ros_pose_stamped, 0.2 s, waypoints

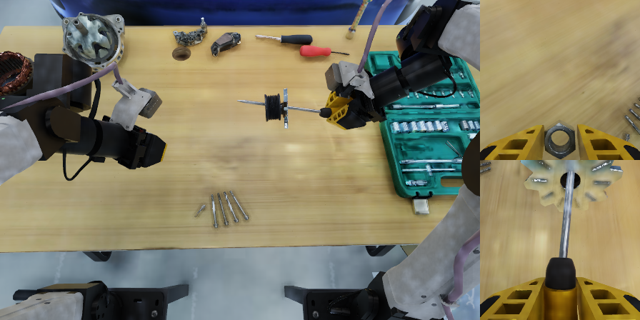R 366 -194 93, -2 66 -75, 100 3 -1, 22. L 293 159 84, 30 -46 -84, -48 -83 29, 24. Camera 64 -3 550, 40 -1 -92, 0 -100 1
right_pose: {position: {x: 0.3658, y: -0.1945, z: 0.0931}, orientation: {x: -0.653, y: -0.671, z: -0.244, w: 0.255}}
right_gripper: {position: 0.0216}
left_pose: {position: {x: 0.2926, y: 0.1592, z: 0.0837}, orientation: {x: 0.934, y: -0.213, z: 0.205, w: 0.199}}
left_gripper: {position: 0.0245}

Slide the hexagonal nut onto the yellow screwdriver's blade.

right_pose: {position: {x: 0.3656, y: -0.1945, z: 0.0931}, orientation: {x: -0.653, y: -0.670, z: -0.244, w: 0.254}}
right_gripper: {position: 0.0000}
left_pose: {position: {x: 0.3113, y: 0.1347, z: 0.1043}, orientation: {x: 0.920, y: -0.144, z: 0.186, w: 0.313}}
left_gripper: {position: 0.0093}
